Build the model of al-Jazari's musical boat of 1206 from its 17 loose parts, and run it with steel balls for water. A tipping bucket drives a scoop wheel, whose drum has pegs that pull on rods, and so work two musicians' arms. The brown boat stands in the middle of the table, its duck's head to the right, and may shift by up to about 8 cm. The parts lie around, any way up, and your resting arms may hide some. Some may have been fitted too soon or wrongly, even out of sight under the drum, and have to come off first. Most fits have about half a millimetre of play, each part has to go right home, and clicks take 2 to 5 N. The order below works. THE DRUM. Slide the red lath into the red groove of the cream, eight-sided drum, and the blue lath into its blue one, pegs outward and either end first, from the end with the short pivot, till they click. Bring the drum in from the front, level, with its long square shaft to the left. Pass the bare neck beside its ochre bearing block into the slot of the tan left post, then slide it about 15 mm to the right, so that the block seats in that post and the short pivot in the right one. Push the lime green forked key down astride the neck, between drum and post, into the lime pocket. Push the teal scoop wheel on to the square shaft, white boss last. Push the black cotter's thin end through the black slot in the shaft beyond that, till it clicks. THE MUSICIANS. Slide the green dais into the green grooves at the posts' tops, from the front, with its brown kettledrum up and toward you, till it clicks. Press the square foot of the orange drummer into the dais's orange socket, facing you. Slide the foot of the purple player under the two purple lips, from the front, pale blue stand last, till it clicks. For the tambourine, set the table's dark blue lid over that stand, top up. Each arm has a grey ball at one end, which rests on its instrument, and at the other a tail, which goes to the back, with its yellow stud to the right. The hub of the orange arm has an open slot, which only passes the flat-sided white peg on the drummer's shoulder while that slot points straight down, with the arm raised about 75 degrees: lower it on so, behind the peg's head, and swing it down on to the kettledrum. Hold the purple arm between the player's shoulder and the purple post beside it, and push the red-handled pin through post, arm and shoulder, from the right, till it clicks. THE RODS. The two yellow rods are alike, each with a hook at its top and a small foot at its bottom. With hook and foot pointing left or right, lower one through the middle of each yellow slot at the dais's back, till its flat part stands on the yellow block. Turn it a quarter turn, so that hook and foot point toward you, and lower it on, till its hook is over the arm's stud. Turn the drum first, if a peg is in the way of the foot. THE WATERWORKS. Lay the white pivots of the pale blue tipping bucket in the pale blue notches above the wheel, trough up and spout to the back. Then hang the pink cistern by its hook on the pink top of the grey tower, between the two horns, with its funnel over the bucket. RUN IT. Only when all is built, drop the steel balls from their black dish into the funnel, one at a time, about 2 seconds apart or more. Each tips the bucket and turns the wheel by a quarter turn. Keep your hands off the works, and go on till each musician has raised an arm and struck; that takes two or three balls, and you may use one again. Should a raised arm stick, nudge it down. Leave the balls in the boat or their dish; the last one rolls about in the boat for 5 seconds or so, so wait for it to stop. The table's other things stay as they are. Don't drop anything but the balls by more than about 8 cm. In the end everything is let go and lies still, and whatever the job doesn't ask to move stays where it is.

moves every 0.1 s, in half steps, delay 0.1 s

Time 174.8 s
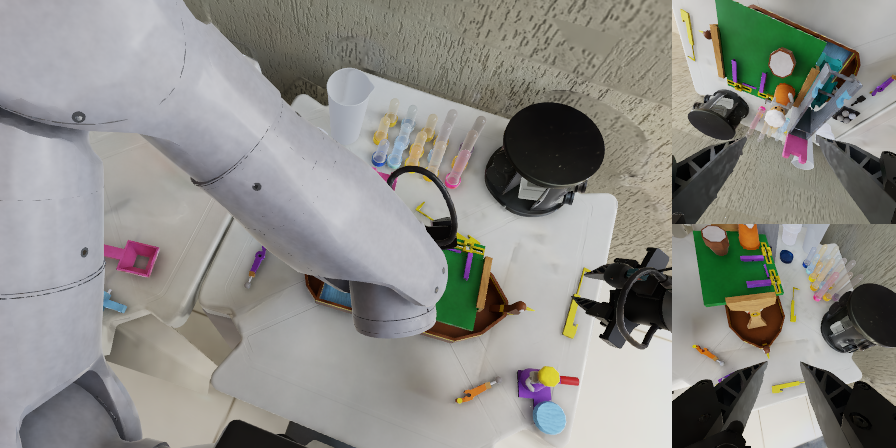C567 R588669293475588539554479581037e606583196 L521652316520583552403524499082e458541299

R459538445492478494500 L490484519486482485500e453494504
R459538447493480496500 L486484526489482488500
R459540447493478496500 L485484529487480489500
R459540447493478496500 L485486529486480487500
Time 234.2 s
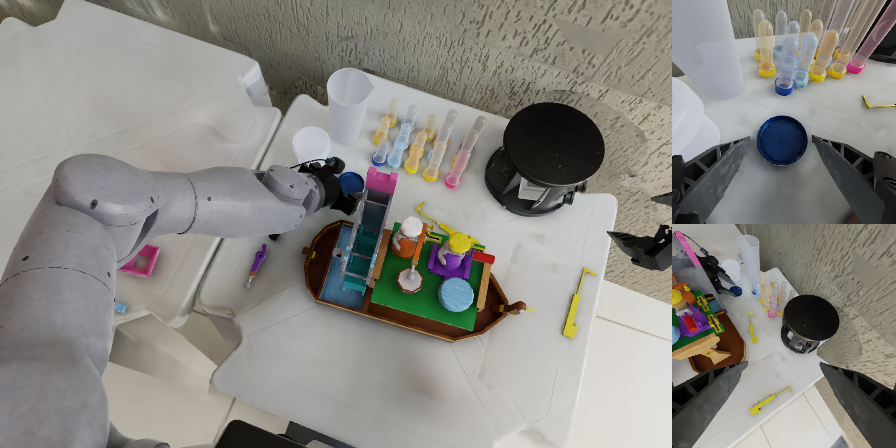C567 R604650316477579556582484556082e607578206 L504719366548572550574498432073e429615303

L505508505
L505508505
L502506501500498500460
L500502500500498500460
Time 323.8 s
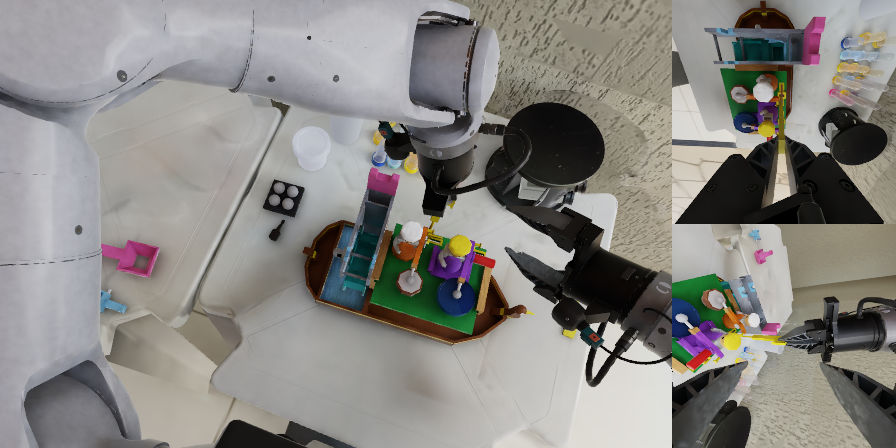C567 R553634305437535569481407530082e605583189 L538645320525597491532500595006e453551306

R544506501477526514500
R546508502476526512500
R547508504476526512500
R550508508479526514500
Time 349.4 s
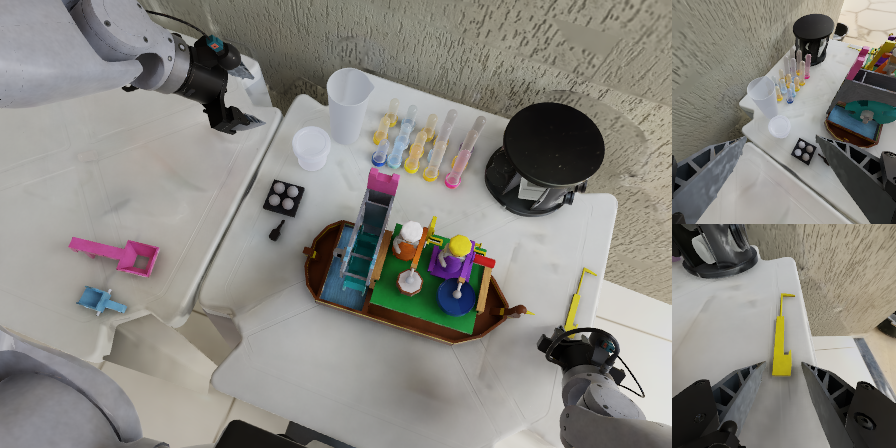C567 R609720287532571563589499455040e603605212 L465650369555579527524517404082e405553294

R497502503500500500460
R496502501500500500460
R495502503501500502475
R495502503501500502481
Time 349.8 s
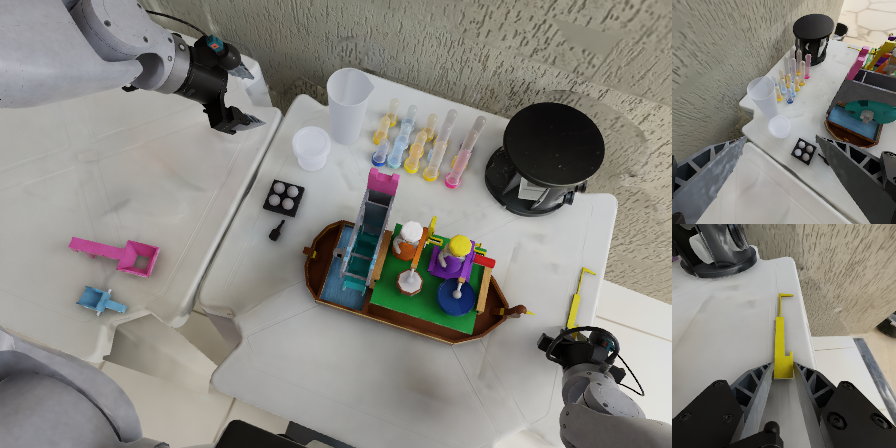C567 R610720288533570563589499455020e603606213 L465650369555579527524517404082e405553294

R496502501500500500481
R498502501500500500481
hold
hold
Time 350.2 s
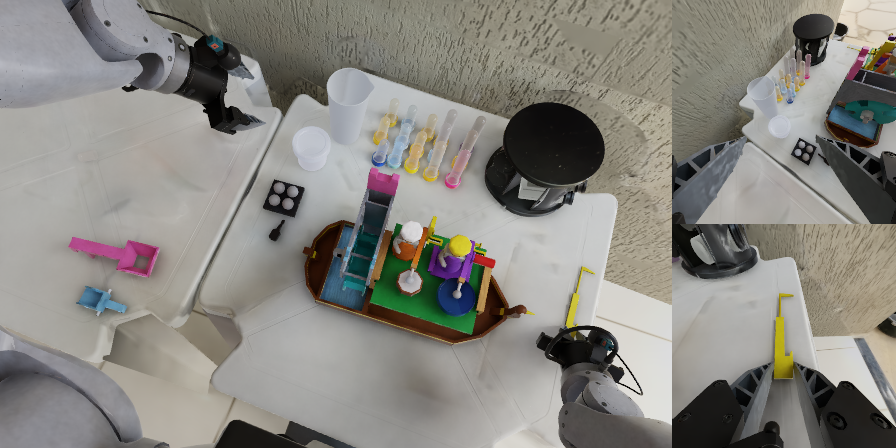C567 R609720288532570563589500455020e603605213 L465650369555579527524517404082e405553294

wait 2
R498482499
R498462499
R504450501499494496490
R506448500496488493490
R499446498495480487490
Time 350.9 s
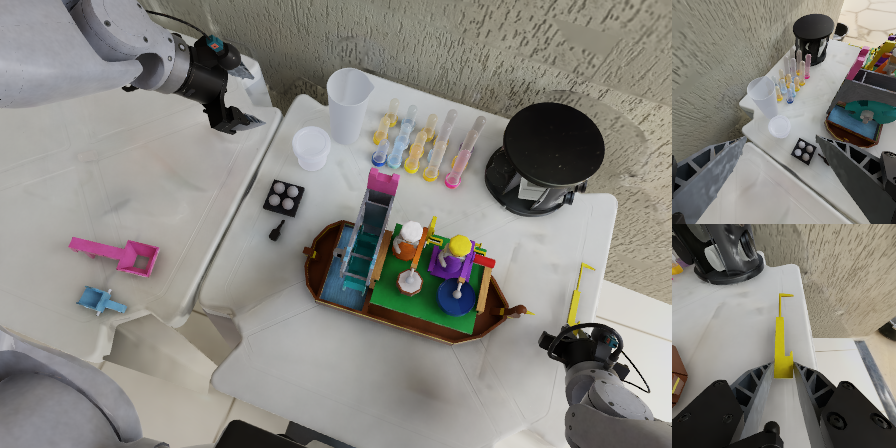C567 R608714288530571563591498459020e604601209 L465650369555579527524517404082e405553294

R492444500494472483490
R486442502491470482490
R485438504493472479490
R480438509493472479490
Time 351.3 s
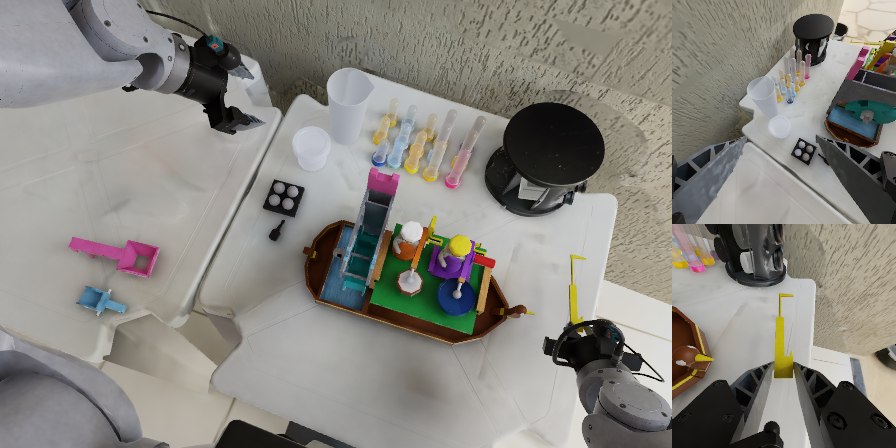C567 R604703288525572565597484480020e606594203 L465650369555579527524517404082e405553294

R476440510493472479490
R476438519494472479490
R476442521494472479490
R475444525494472479490
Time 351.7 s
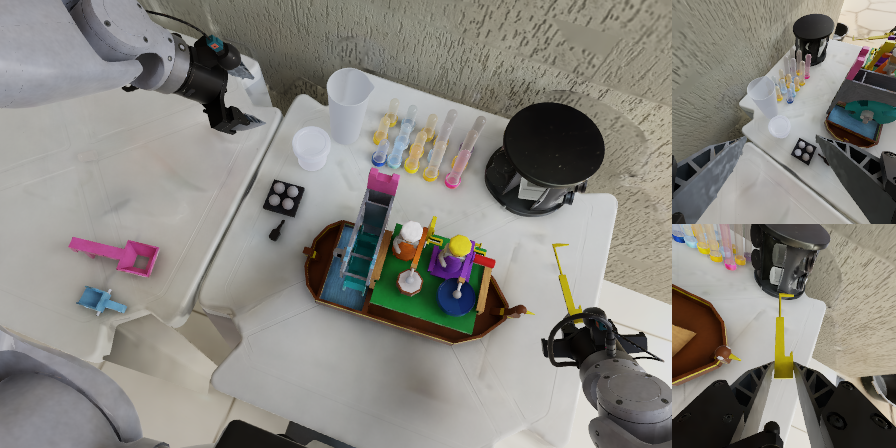C567 R599693290523573565595468503020e606589198 L465650369555579527524517404082e405553294

R475446529494472479490
R474446536496470478490
R477448537496470478490
R477452539494472477490
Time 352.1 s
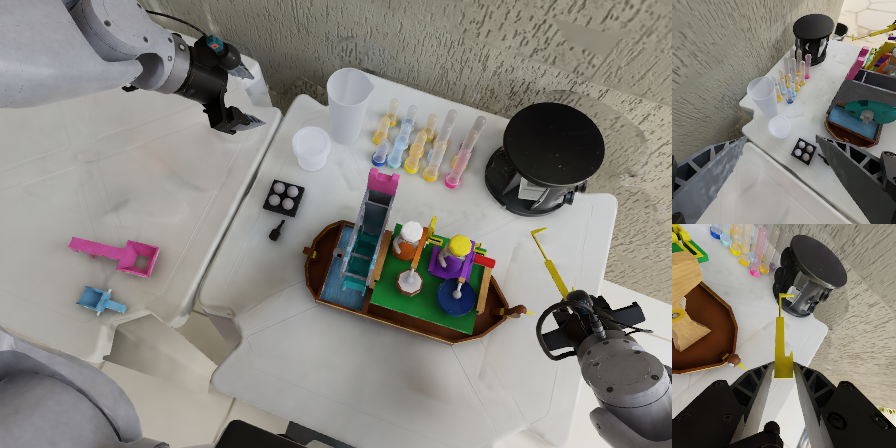C567 R593683295520573566585454526020e606587198 L465650369555579527524517404082e405553294

R476454543496472476490
R473456546496470476490
R477458545494470477490
R475458548496470476490
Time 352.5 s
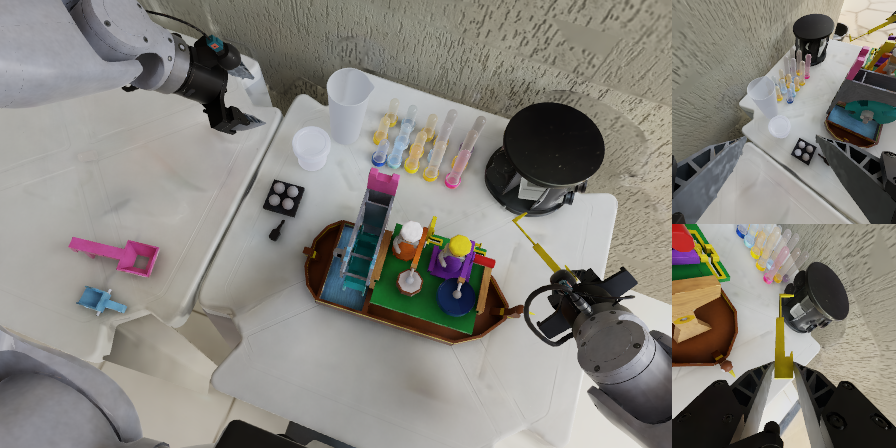C567 R589676302519573565568442545020e607586202 L465650369555579527524517404082e405553294

R477460547496472476490
R476466543494472477490e501494537
R479466545495470474490e499492537
R480468542495472474490
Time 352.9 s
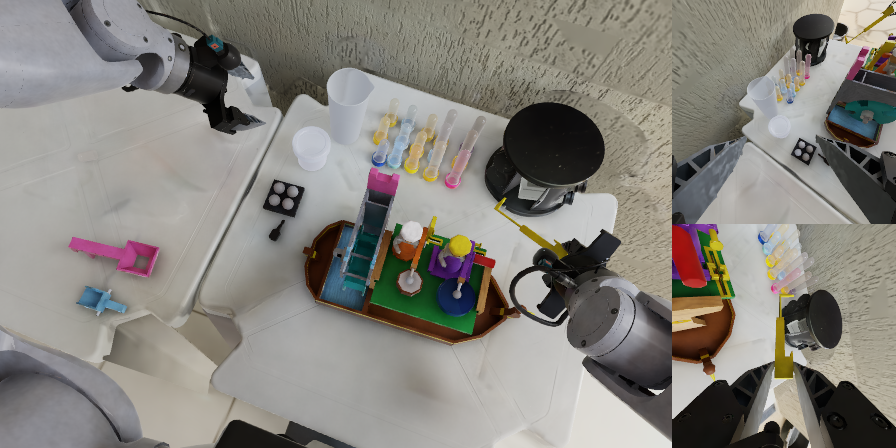C567 R584669311518573566546435561020e607584209 L465650369555579527524517404082e405553294

R479468539493472475490
R479466539495472474490
R479466537495472474490
R477468531493470475490
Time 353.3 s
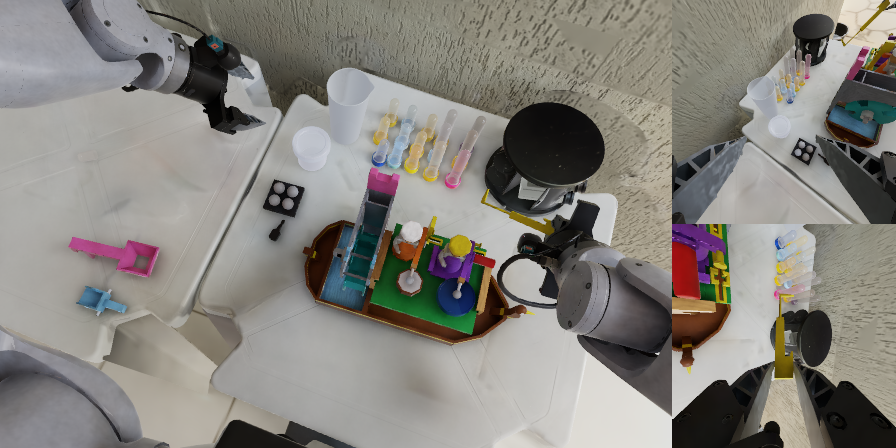C567 R580663318518573565520432571020e606579217 L465650369555579527524517404082e405553294

R477466531495470472490
R478466526495472472490
R475468523495472474490
R472466518495470474490
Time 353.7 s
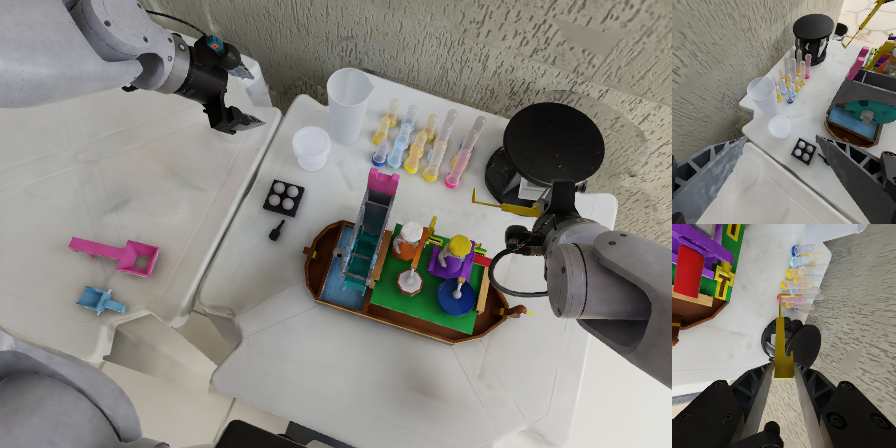C567 R576658322518574565492435576020e604572225 L465650369555579527524517404082e405553294

R470468512493470473490
R469468506493470473490
R468468504495470474490
R467468498495472474490
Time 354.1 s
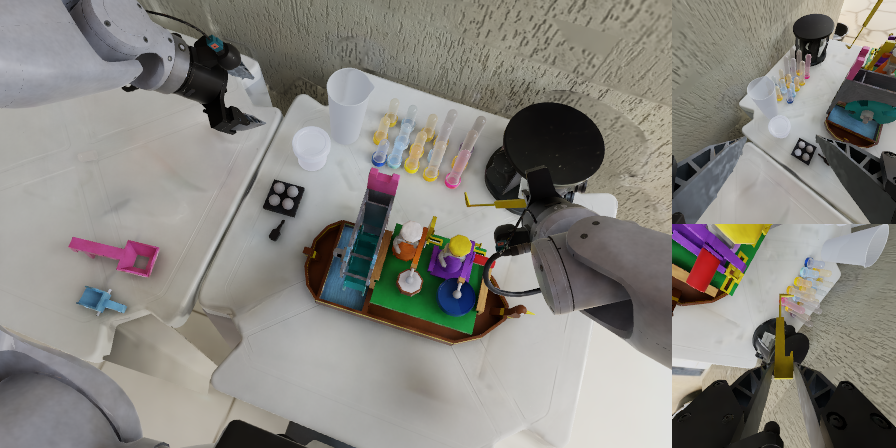C567 R571653324519574565467442575020e601565230 L465650369555579527524517404082e405553294

R466470494493472473490
R463472491493470473490
R464472489495470472490
R467476484495470474490
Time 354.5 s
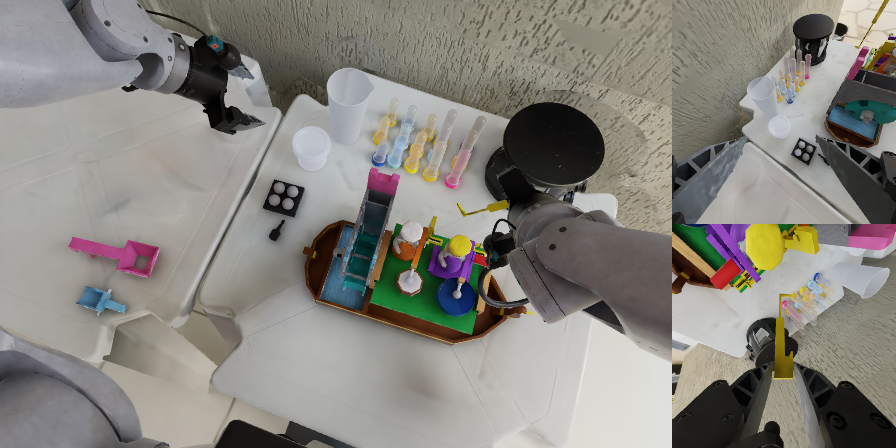C567 R565648323519573565443454568020e596556234 L465650369555579527524517404082e405553294

R466478482493470475490
R470484479493472473490
R473486482495474474490
R480492487496482485490
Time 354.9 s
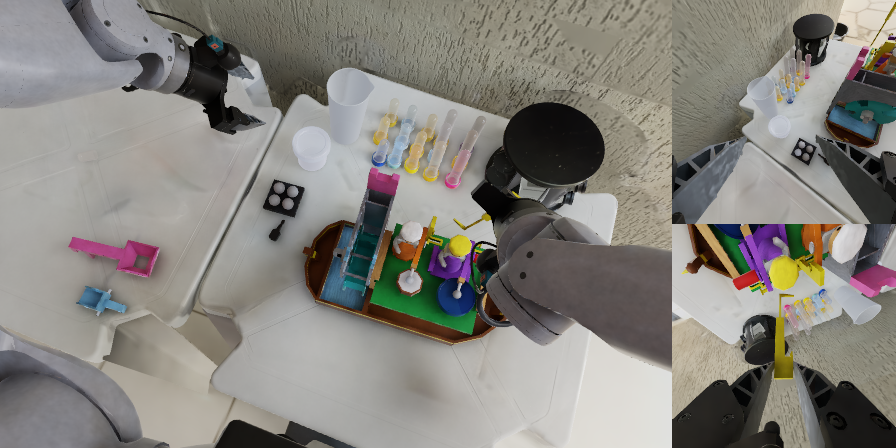C567 R558644319520572566423470556020e591548237 L465650369555579527524517404082e405553294

R485496489496484486490
R487500489497482482490
R487502489496482485490
R491500490497488490490
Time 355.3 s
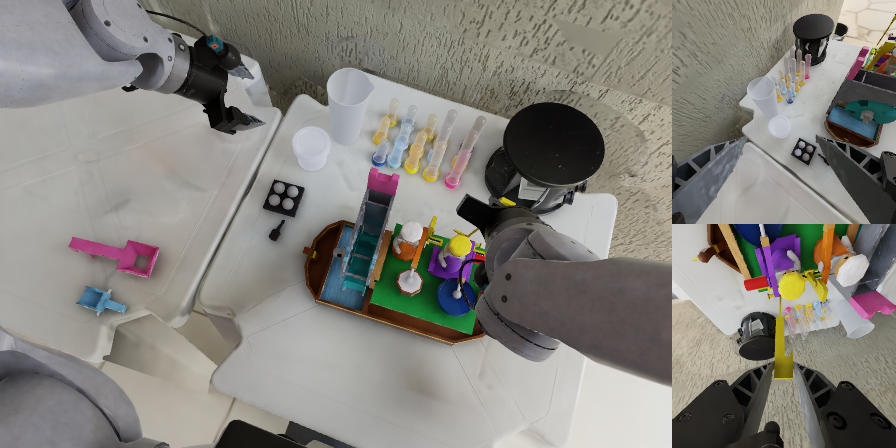C567 R555643316520572567412482545020e586543239 L465650369555579527524517404082e405553294

R495502495499490490490
R495508495497488488490e477486514
R497510495496488486490
R497508495496486486490
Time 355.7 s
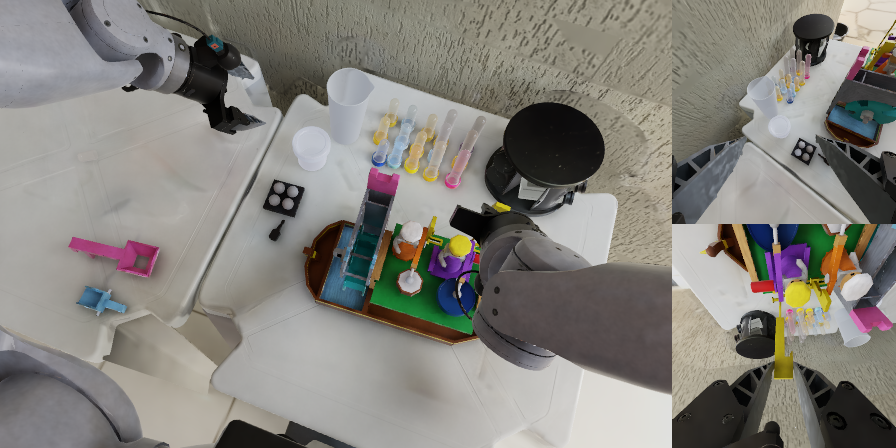C567 R554644315520571567408490538020e583541241 L465650369555579527524517404082e405553294

R495506495497490490490
R498502499499496496490
hold
hold
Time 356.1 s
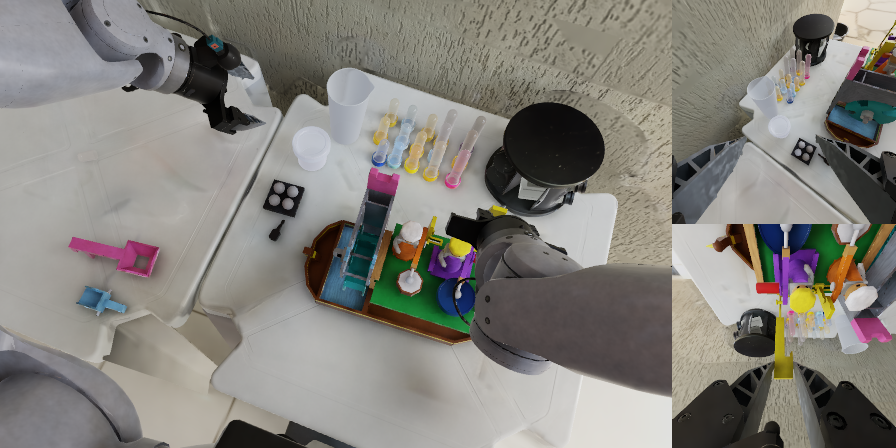C567 R553645315520571567406495533020e580539243 L465650369555579527524517404082e405553294

hold
R500504500
R499508498499498498490
R499512498
R498512501499498498490
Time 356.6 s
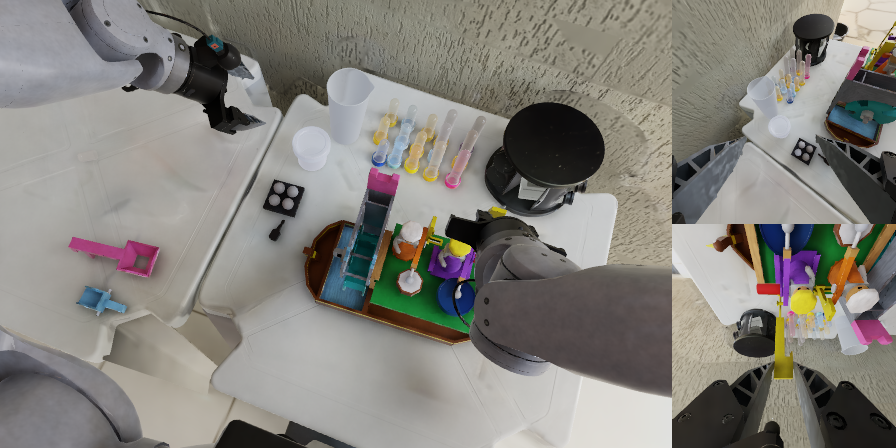C567 R553646315520571567405496532020e580539243 L465650369555579527524517404082e405553294

R500506500
hold
hold
hold
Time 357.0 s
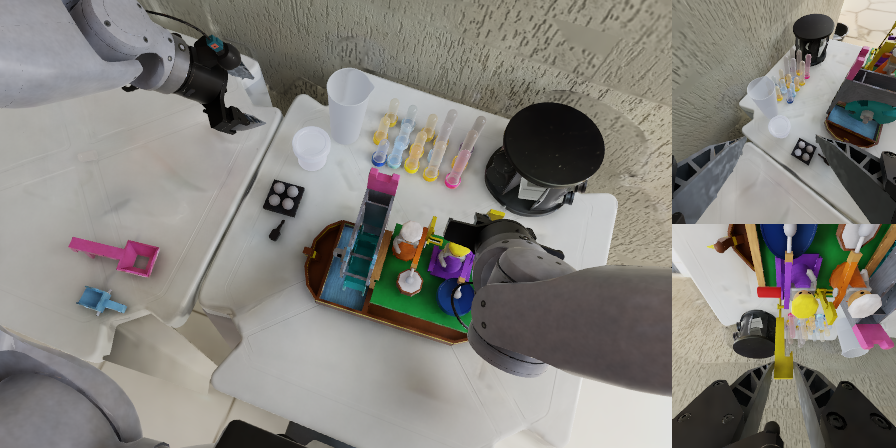C567 R553647315520571567405497531020e580540245 L465650369555579527524517404082e405553294

hold
R501502502
R501504504
R501504502
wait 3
R500504500
R500506500
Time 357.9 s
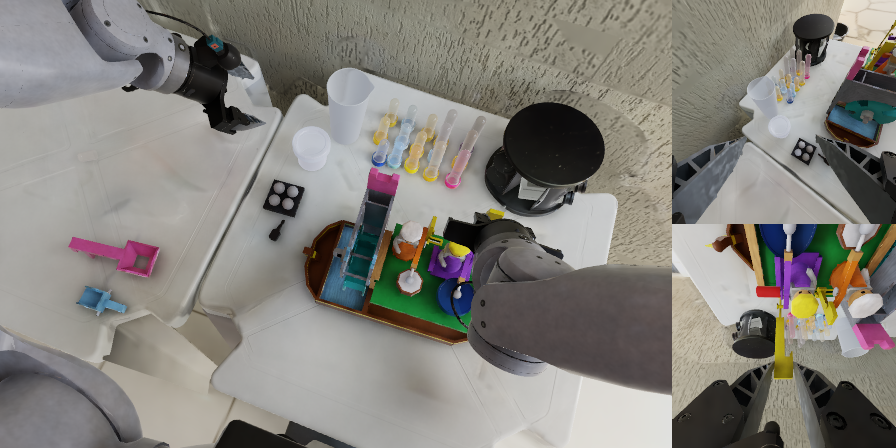C567 R553648315520571567405497531020e580540245 L465650369555579527524517404082e405553294

R500508500
R500508500
R500510500
R500510500
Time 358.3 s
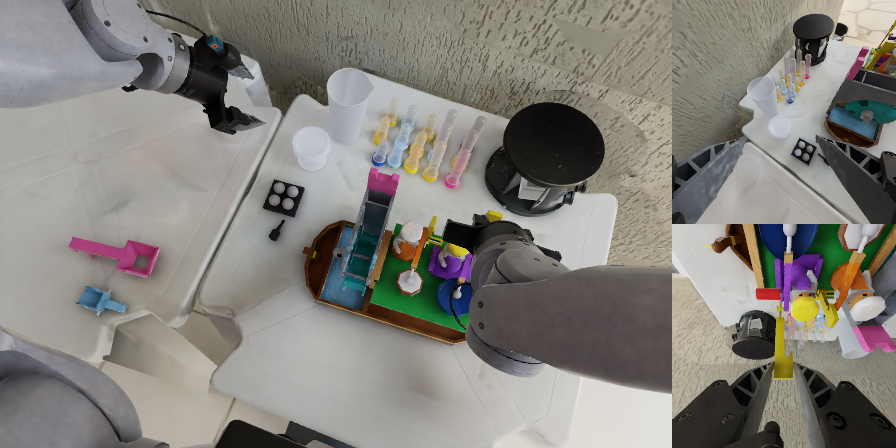C567 R553649315520571567405497531020e579541246 L465650369555579527524517404082e405553294

R500510500
R500510500
R500510500
R500510500
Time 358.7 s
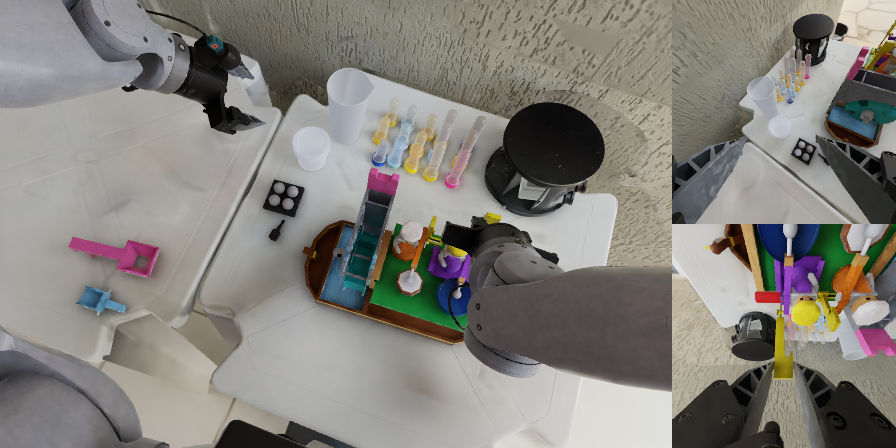C567 R553651315520571567405497531020e579542248 L465650369555579527524517404082e405553294

R500510500
R500512500
R500510500
R500506500
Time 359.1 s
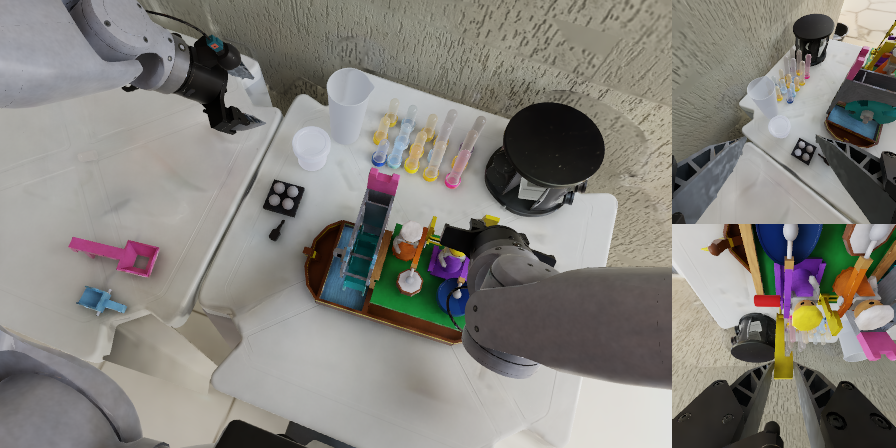C567 R553653315520571567405497531020e579543249 L465650369555579527524517404082e405553294

hold
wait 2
R498502501
R498506501
R498508501
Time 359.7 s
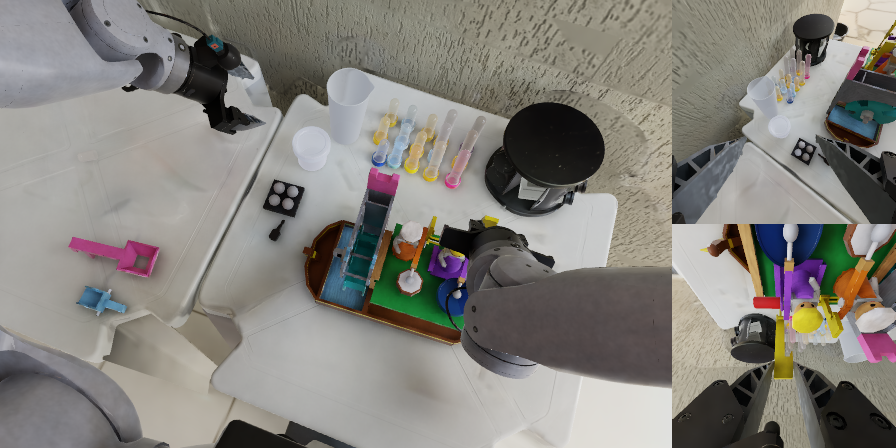C567 R553654315520571567405497531020e579544250 L465650369555579527524517404082e405553294

R499508502
R501508502
R501508502
R501506502500496500490
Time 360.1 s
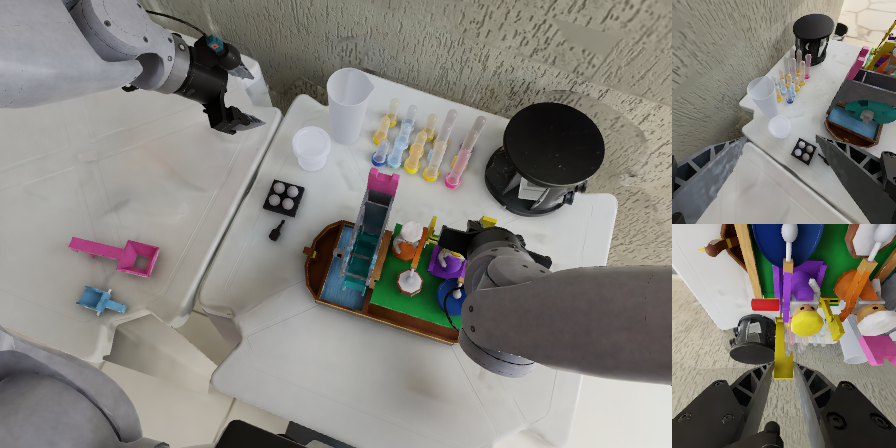C567 R553655315520571567405497531020e579545251 L465650369555579527524517404082e405553294

hold
R501500498500494500490
R502500499500490500490
R503502497498488501490
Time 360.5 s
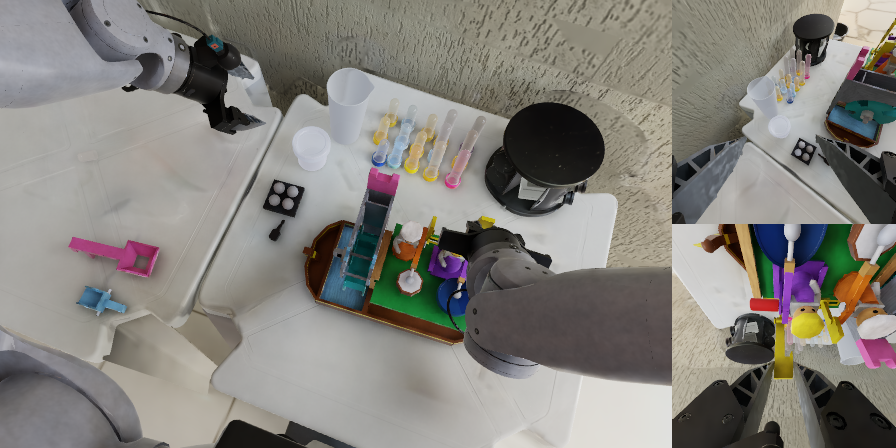C567 R553656316517571569404497527020e579545250 L465650369555579527524517404082e405553294

R503502497498486501490
R503500497500482500490
R503500495500480500490
R503502495501482502490
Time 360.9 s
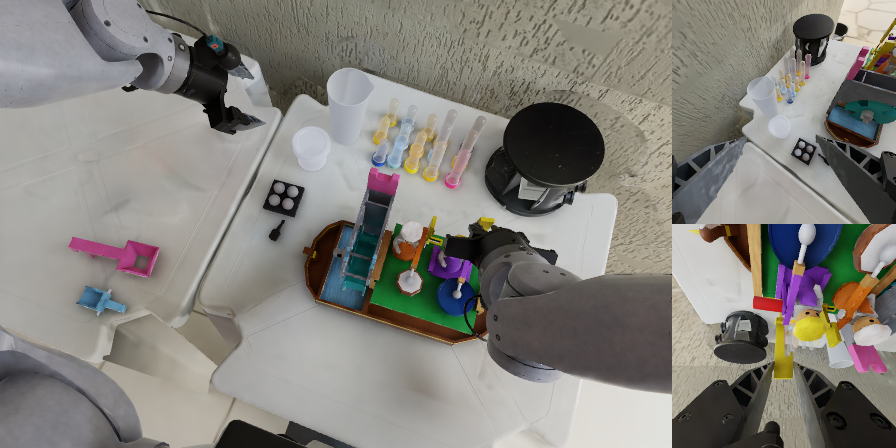C567 R553656316509571570401497516020e580544248 L465650369555579527524517404082e405553294

R503502497501482502490
R503502497500480500490
R506500500500482500490
R506500500500482500490
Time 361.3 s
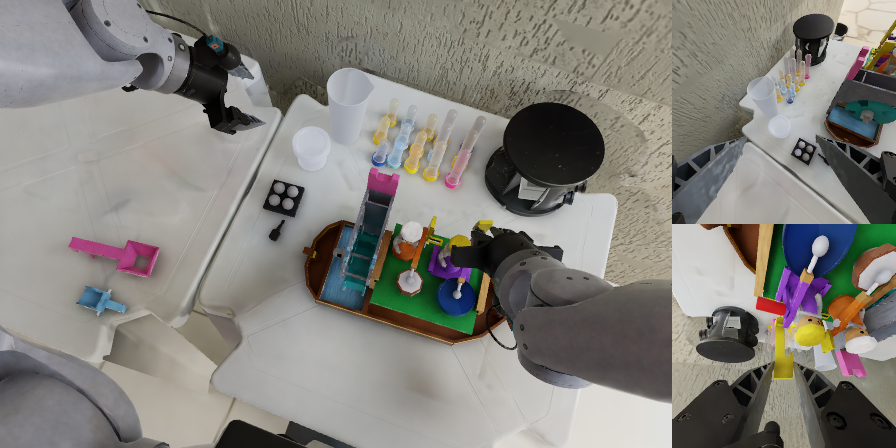C567 R552657315496571570400496498020e582543245 L465650369555579527524517404082e405553294

R506500500500480500490
R506500500500480500490
R508500500500482500490
R506502500500482500490
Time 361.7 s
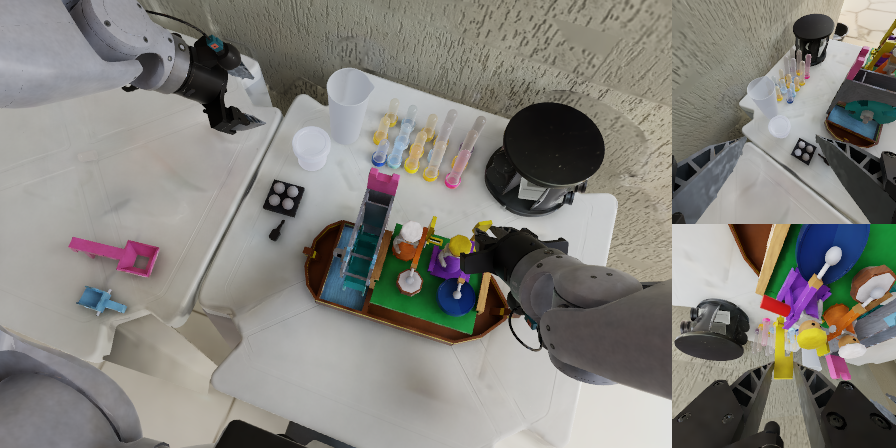C567 R552657315486571569401496484020e583542243 L465650369555579527524517404082e405553294

R506502500500482500490
R506502500502482499490
R506502500502480499490
R506502500500480500490e497498503
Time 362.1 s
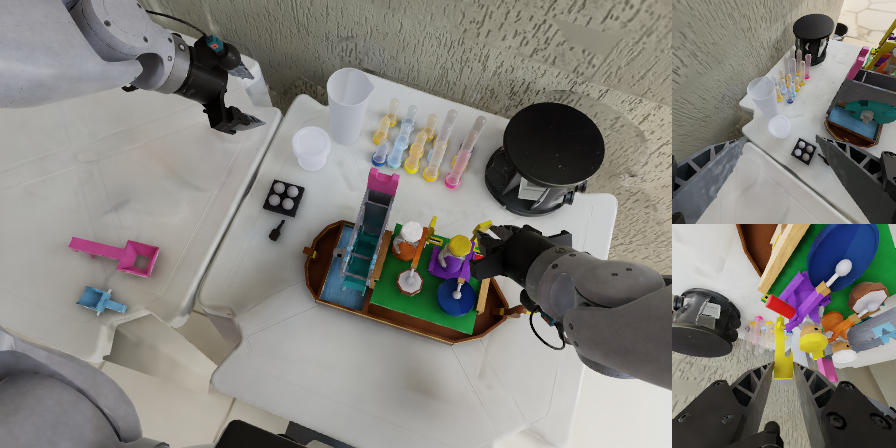C567 R552658315475571566405497468020e583542242 L465650369555579527524517404082e405553294

R506502500500482500490e495498503
R504502501499480498490
R504502501499480498490
R504504501500480500490
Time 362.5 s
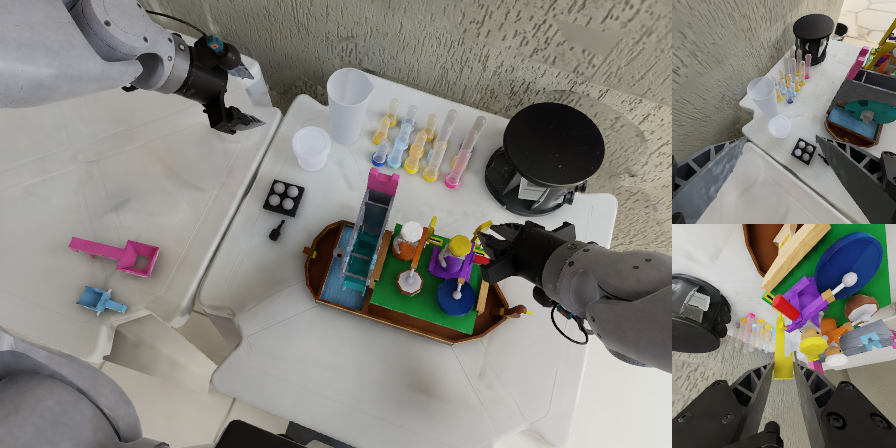C567 R552658314465571561412496453020e583542242 L465650369555579527524517404082e405553294

R504504501500480500490
R504504501500482500490
R504504501500482500490
R504504499500480500490
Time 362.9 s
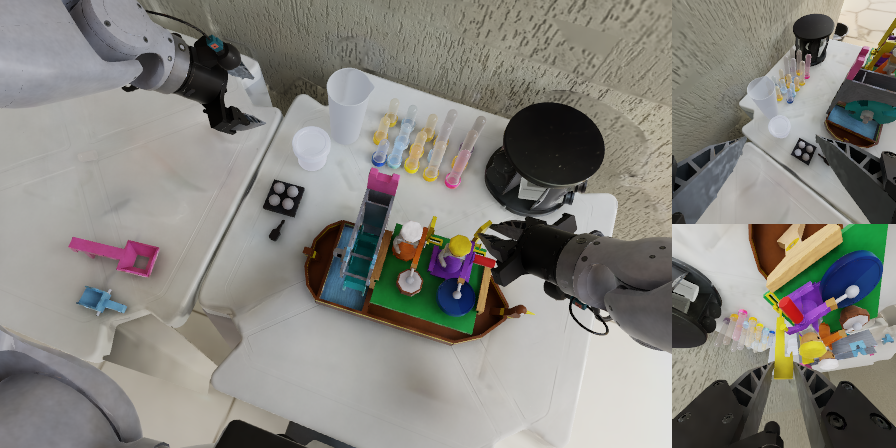C567 R553658314456571555420496441020e583543243 L465650369555579527524517404082e405553294

R504504501500480500490
R502504501500480500490
R502504501502480499490
R502502501502480499490
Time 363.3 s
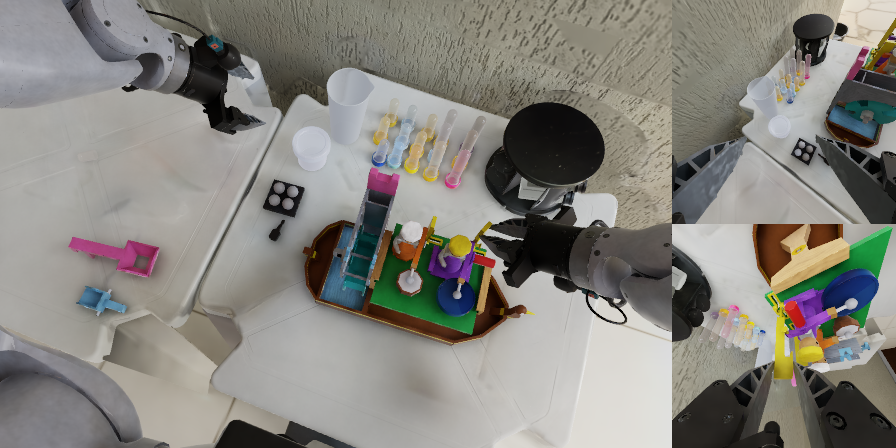C567 R553659314448571548430496429020e584545245 L465650369555579527524517404082e405553294

R501502502500480500490
R501502504500478500490
R501504504500478500490
R501504504502480499490
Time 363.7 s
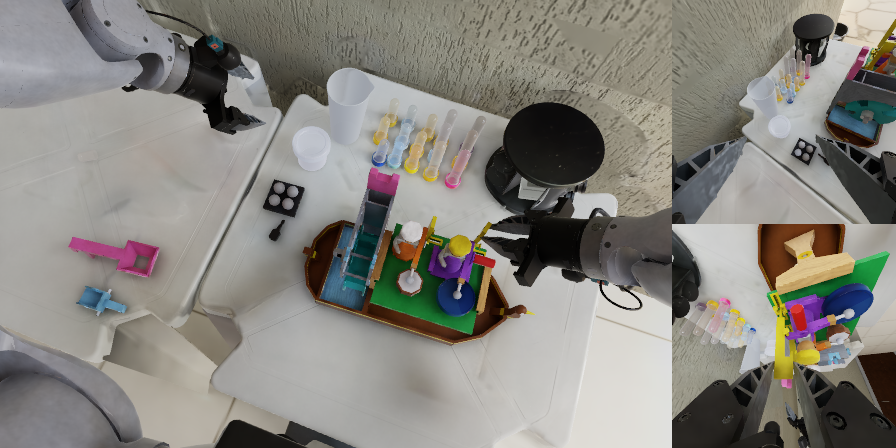C567 R553660314441571539442496419020e584547247 L465650369555579527524517404082e405553294

R501502502502480499490
R501502502500480500490
R501504504500480500490
R499504502500482500490
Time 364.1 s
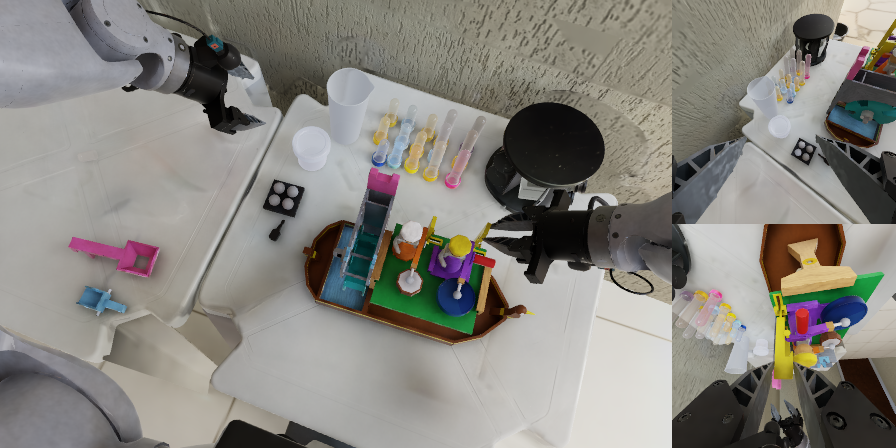C567 R554660314436571530455497411020e584550250 L465650369555579527524517404082e405553294

R499502502500484500490
R499502502500486500490
R501502504502488499490
R499502502502492499490
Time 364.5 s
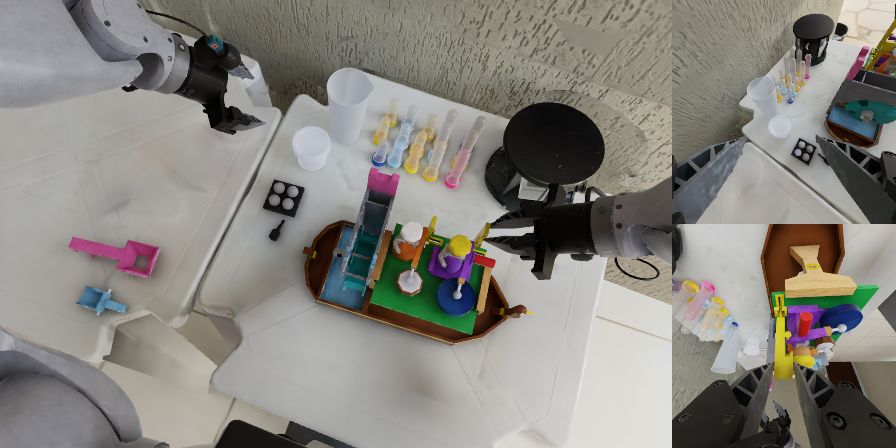C567 R554660314433571522466497406020e583553252 L465650369555579527524517404082e405553294

R499500502500494500490
hold
hold
hold
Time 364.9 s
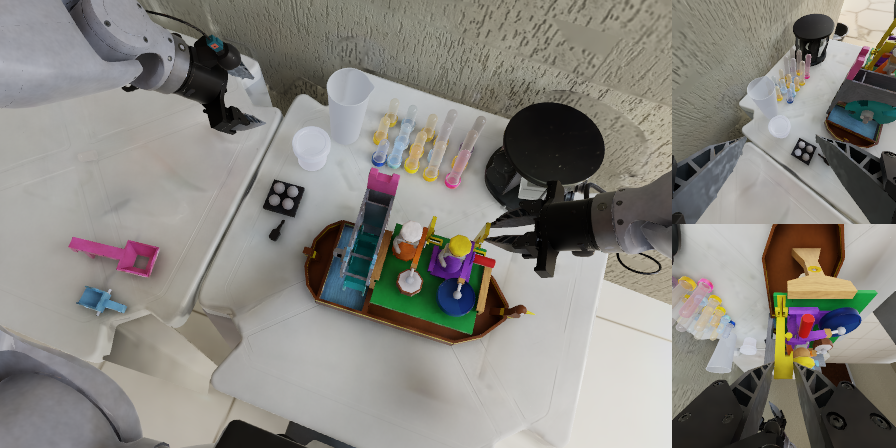C567 R554661314433571520469497405020e583554253 L465650369555579527524517404082e405553294

hold
R498504499
R499508498
R499510498502502501490
R501510498
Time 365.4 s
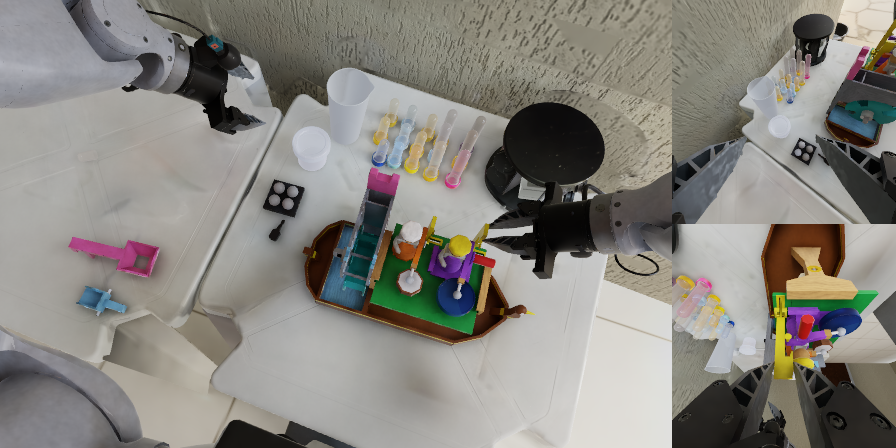C567 R554661314432571520469497405020e583555253 L465650369555579527524517404082e405553294

R500508494
R501504496
hold
hold
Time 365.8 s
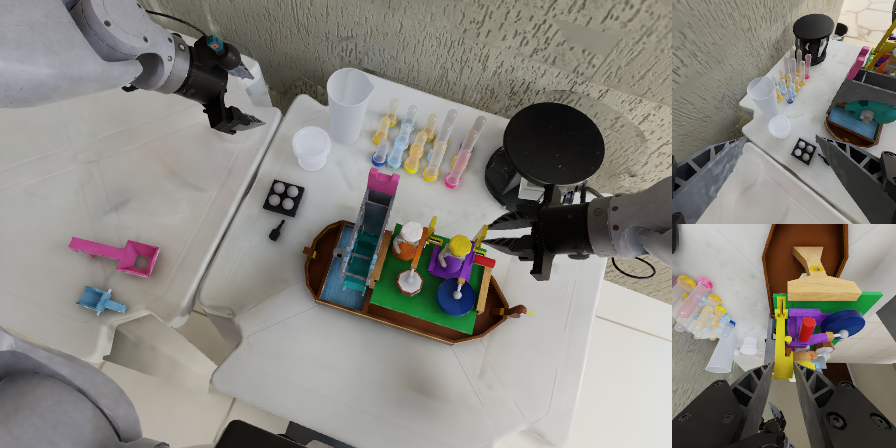C567 R554662314432570521469498405020e583555253 L465650369555579527524517404082e405553294

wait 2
R501506498
R502508499
R502510499
R501508502
R500508500
